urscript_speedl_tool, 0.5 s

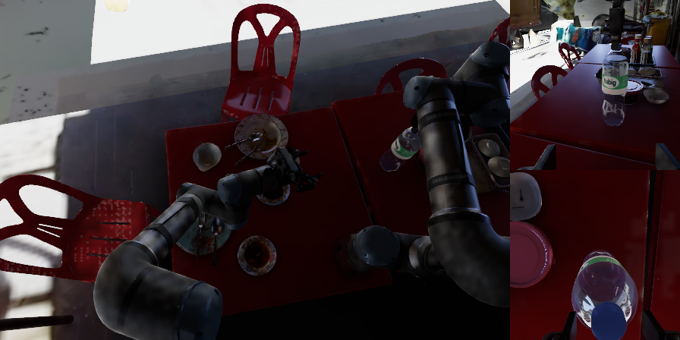R 557 805 526, 0 100 0, -97 0 -23, 61. L 189 823 405, 86 31 41, 43 0 -90, 88. Camera 1084, 0 91 42, 100 0 0

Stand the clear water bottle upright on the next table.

speedl(in_tool([0.000, 0.000, -0.120, 0.00, 0.00, 0.00]), a=5) # right
rq_move(75) # right
speedl(in_tool([0.000, 0.000, 0.000, 0.00, 0.00, 0.00]), a=5) # left
rq_move(0) # left
